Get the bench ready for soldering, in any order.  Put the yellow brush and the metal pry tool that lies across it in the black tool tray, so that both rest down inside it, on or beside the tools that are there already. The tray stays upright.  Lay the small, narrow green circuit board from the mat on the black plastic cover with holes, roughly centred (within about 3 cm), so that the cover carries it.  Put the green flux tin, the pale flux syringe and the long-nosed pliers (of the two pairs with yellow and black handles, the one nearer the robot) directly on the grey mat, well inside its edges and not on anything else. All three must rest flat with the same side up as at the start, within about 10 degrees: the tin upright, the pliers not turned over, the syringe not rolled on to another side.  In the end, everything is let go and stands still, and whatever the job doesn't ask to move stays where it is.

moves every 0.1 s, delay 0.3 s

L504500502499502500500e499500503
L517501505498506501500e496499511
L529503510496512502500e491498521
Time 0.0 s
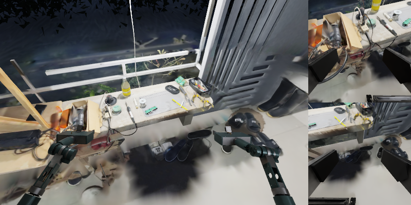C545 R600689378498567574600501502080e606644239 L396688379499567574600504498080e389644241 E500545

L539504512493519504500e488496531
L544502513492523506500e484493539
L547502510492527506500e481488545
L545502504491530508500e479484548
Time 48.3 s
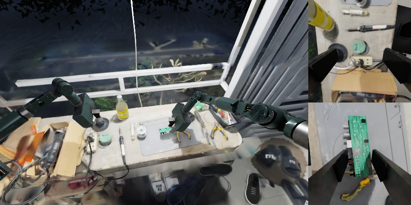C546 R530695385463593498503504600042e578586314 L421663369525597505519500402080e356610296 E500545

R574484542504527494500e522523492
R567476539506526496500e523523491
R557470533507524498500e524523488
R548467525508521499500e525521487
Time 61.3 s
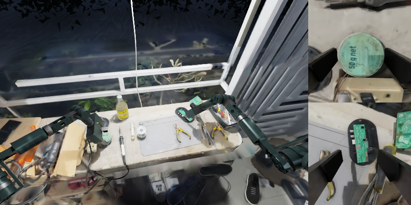C546 R557691406476588541587500550064e600619295 L422704372526596506520501402073e364621292 E500545

L500500500500500500494
L500495500500500500504
L500490500
L499489499
L499489498
L498489497
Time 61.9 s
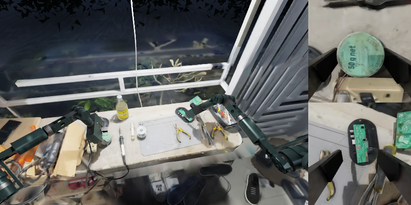C546 R557691406476588541587500550064e600619295 L422703371525597506519501402073e364620291 E500545

L498489496
L499489497
L499489497
L498490497
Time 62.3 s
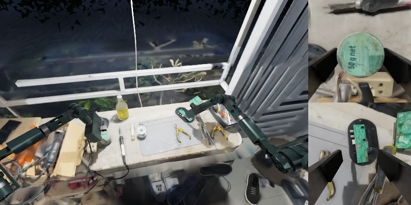C546 R557691406476588541587500550064e600619295 L421698370525597506519501402073e362620291 E500545

L498490496
L499494498
hold
hold
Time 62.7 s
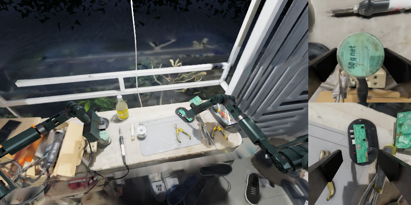C546 R557691406476588541587500550064e600619295 L421695368525597506519501402073e360619290 E500545

hold
L506500500e503501501
L522501499499497499500e513503505
L542501498498495499500e526506510
L559500497497494500500e538507514
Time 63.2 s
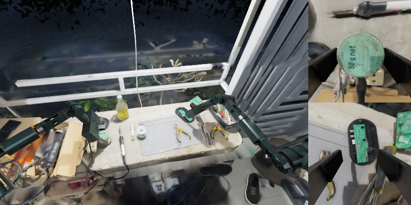C546 R557691406476588541587500550064e600619295 L421694368525597506519501402073e360619290 E500545

L573496496497493500500e548505516
L582491495499493500500e553503516
L587485493500493500500e557500515
L583480491501493500500e556496512
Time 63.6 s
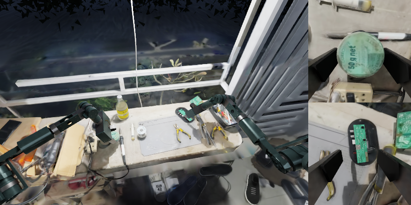C546 R557691406476588541587500550064e600619295 L445694366525597505530497405073e375622295 E500545

L576477491502494500500e552494510
L567476491502495499500e546492507
L550480493502496499500e534492505
L530486495501498500500e521494503
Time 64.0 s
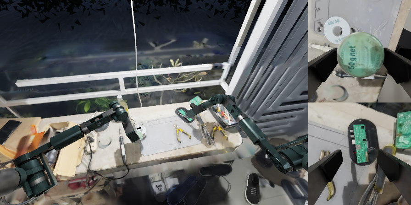C546 R557691406476588541587500550064e600619295 L479687363524597509540498409073e396621299 E500545

L511494498e509497501
L503498500
hold
hold
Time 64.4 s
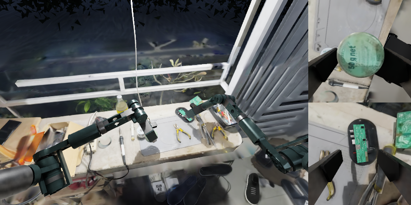C546 R557691406476588541587500550064e600619295 L494681360524596511544500410073e408619301 E500545

hold
L501505501
L503509502
L504511502
L504511501e508505493
L504511501e508506493
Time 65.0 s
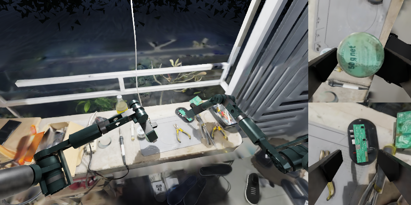C546 R557691406476588541587500550064e600619295 L494683361524597511544500410073e409619300 E500545

L504511501
L503511502501500500500
L504511502
L504512501
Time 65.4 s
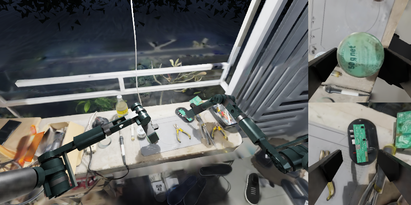C546 R557691406476588541587500550064e600619295 L495688362523597511544500410073e412620299 E500545

L504512501
L503511501
L503511501
L504511501
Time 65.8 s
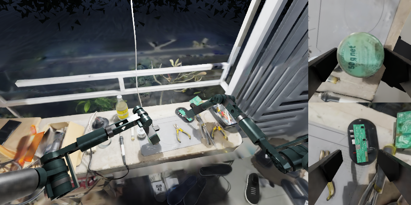C546 R557691406476588541587500550064e600619295 L497693363524596512544501410073e414620298 E500545

L504511502
L504511502
L503512501
L502509501
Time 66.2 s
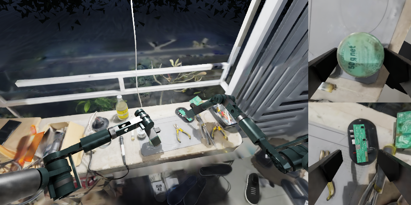C546 R557691406476588541587500550064e600619295 L498699363524596512544500410073e417620298 E500545

L501506501
L500503500500499499514
L500500500500499499508
hold
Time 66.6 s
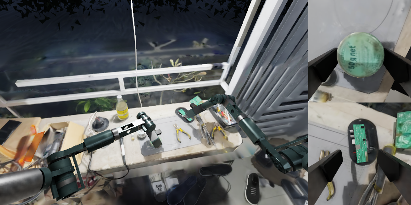C546 R557691406476588541587500550064e600619295 L499703363523596512544500410073e419619298 E500545

hold
hold
hold
L499494499
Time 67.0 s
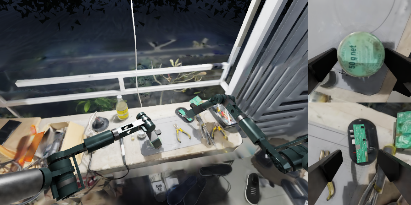C546 R557691406476588541587500550064e600619295 L499703363524596512545500411080e419619298 E500545

L498489498
L497487499
L497487499
L497487499
L497487498
L497487498500500500467
